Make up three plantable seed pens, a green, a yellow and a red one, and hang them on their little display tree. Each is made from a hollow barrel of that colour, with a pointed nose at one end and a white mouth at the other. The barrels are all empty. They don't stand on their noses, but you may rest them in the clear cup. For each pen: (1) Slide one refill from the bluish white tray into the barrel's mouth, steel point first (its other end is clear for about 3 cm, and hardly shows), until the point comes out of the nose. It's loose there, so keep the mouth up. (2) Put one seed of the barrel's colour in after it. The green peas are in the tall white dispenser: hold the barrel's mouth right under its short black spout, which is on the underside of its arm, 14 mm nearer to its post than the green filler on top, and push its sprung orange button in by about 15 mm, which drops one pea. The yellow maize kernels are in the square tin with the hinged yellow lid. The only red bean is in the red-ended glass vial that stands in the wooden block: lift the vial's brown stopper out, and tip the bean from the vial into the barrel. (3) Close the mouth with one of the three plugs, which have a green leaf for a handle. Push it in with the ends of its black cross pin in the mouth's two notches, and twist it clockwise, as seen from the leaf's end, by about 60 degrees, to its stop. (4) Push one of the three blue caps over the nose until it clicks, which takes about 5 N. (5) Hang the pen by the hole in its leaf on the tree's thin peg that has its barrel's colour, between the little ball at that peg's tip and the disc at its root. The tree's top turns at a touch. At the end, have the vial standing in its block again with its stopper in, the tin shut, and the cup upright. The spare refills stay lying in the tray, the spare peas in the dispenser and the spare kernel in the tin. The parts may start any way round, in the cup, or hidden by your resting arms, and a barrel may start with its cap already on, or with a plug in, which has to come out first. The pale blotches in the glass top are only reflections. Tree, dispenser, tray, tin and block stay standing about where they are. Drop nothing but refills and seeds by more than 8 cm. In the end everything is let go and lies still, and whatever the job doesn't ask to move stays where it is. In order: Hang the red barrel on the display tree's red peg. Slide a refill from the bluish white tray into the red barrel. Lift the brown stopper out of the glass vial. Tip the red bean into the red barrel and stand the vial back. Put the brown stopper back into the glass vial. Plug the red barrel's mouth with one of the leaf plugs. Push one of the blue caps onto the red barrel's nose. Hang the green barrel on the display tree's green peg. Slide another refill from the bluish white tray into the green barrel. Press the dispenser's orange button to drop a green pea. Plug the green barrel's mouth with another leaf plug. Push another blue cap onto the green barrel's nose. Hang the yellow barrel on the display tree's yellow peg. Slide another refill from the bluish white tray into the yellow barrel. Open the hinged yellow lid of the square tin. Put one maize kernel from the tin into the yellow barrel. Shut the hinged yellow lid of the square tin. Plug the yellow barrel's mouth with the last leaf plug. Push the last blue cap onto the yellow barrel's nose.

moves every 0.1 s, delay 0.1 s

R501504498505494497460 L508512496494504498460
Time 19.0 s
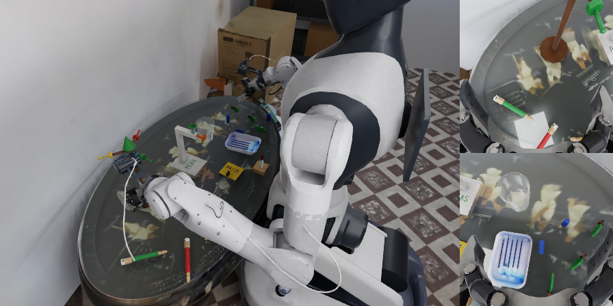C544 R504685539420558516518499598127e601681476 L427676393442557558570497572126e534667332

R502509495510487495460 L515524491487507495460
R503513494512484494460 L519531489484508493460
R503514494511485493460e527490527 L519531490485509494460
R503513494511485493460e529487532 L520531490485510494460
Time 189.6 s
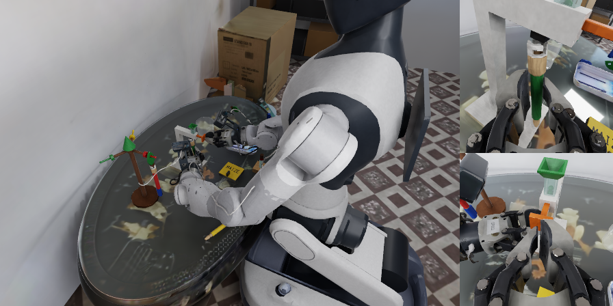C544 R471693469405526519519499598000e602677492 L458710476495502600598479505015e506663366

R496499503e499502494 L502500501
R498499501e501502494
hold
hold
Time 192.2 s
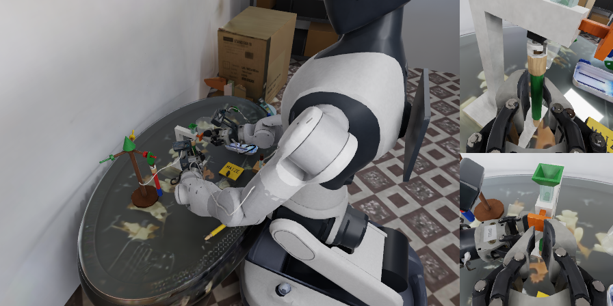C544 R470693470406527519520499598016e602678490 L459710476495502600598479505014e506663366

R527507503498500493505
R525510518497500490500e521492509
R523510527497501490500e520491511
R522510528496502489500
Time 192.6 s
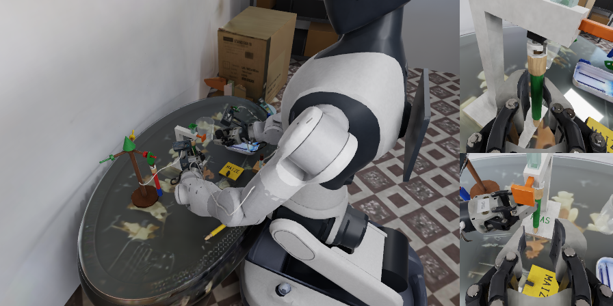C544 R481697473409538519520500598029e611675494 L459710476495502600598479505014e506663366

R521510528497502489500
R521509529497501489500
R513506518498501493500
R513504520499501494500
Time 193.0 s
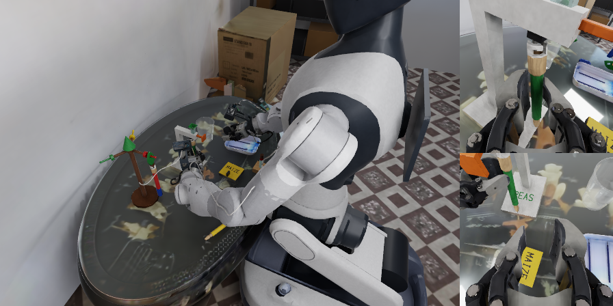C544 R489702484417552518523502597029e616670500 L459710476495502600598479505014e506663366

R518509522497501490500
R521510530497502488500
R512504519498501494500
R512505519499501494500e507494505
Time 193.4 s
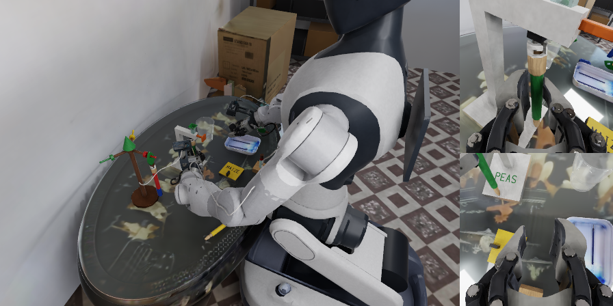C544 R496705493425563517525503597029e619666505 L459710476495502600598479505014e506663366

R518510522497501490500e507492507
R521511530497501488500
R513506521499501493500
R513507521499502493500
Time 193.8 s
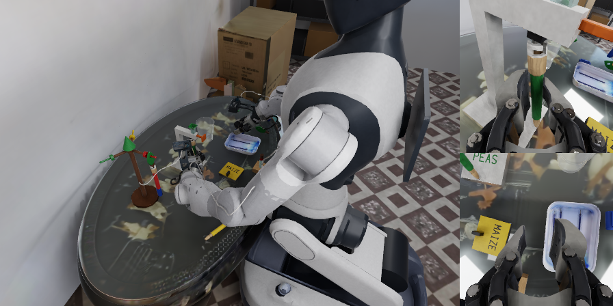C544 R502709501434573515526503597029e621663508 L459710476495502600598479505014e506663366

R519511523497501490500
R521512531497502488500
R513507521499501493500
R512505521499501493500
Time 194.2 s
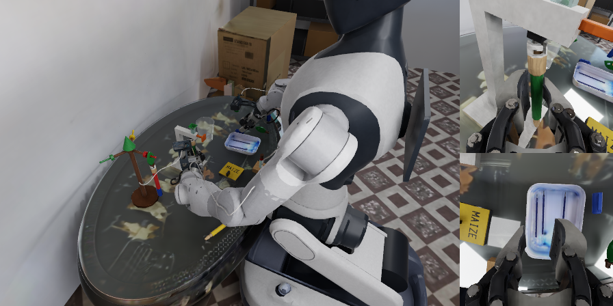C544 R509713510444582513528503596029e622659512 L459710476495502600598479505014e506663366

R518509524497501490500
R520511532498502489500e499494507
R512506521499502493500e499498503
R512506520498502493500
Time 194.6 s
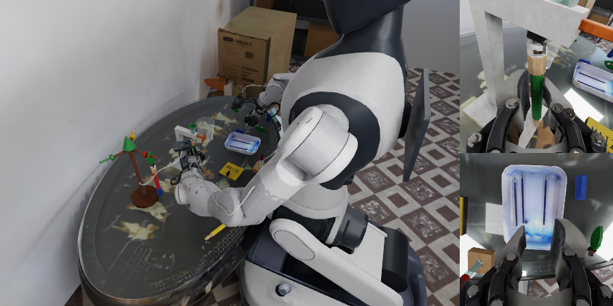C544 R516717519456589511530503595029e622656515 L459710476495502600598479505014e506663366

R517509524497502490500
R521511533498502488500
R512505521499501493500
R512506520499502493500
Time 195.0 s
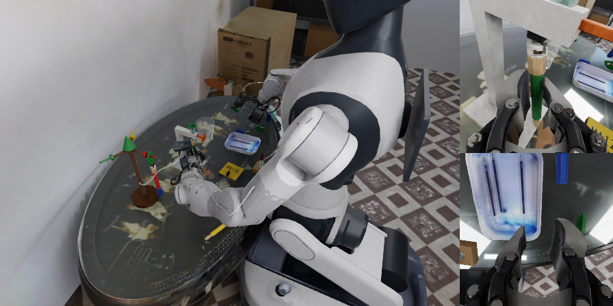C544 R522720527468594509532502595029e620654517 L459710476495502600598479505014e506663366

R516509522497502491500
R518510527498502490500
R513507521499501492500e493489511
R509508514499501494500e494489511
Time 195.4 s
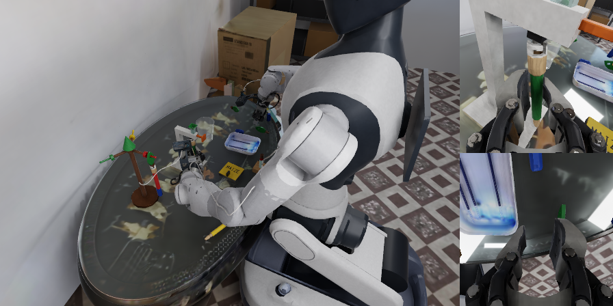C544 R528724536480598506534501594029e618653520 L459710476495502600598479505014e506663366

R508509512499500496500
R507509510499500496500
R506508509500501497500
R504506506500501498500
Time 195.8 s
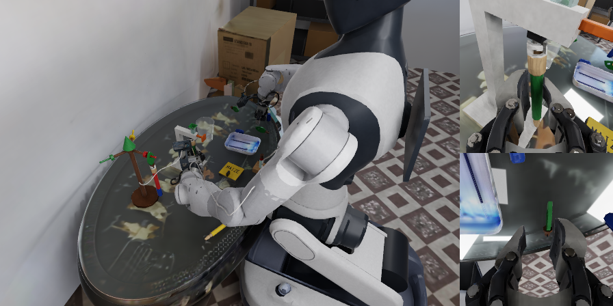C544 R531727540486599505535500594029e616650522 L459710476495502600598479505014e506663366

R504506504499500498500e496493506
R503505504499500498500e496492507
R504504507500500497500
R504504506
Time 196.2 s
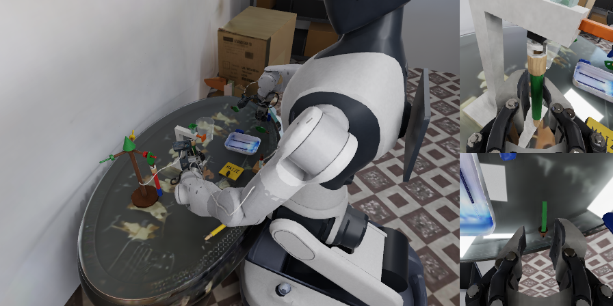C544 R533729542489599504535500594029e615649524 L459710476495502600598479505014e506663366

R502504504
R501502501
Re498496503
Re498496504
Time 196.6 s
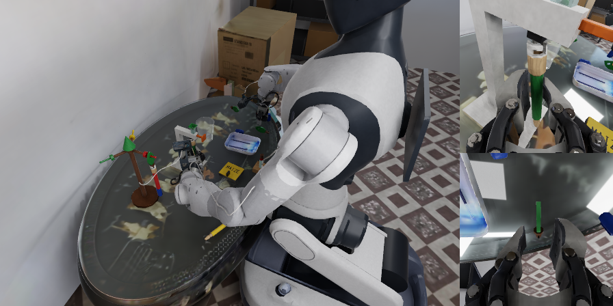C544 R534730543490599504535500594029e614649524 L459710476495502600598479505014e506663366

hold
hold
hold
R500509501
R500516501
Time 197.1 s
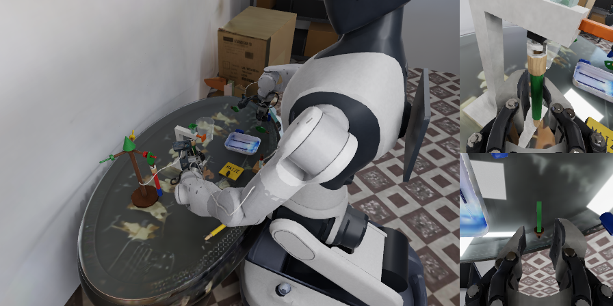C544 R533731543490599504535500594029e614648524 L459710476495502600598479505014e506663366

R501519499
R500511499
R500509500
R500509501
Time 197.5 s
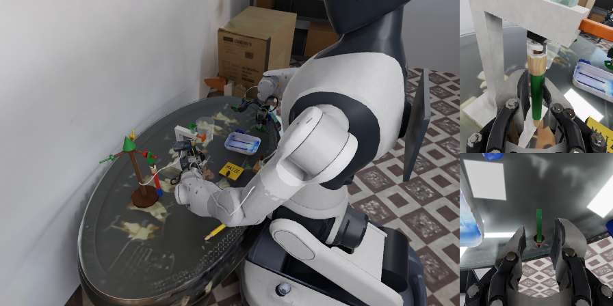C544 R534736543490599504535500594029e613651523 L459710476495502600598479505014e506663366

R500510499
R500508499e496499502
R500508499e496498502
R501508502
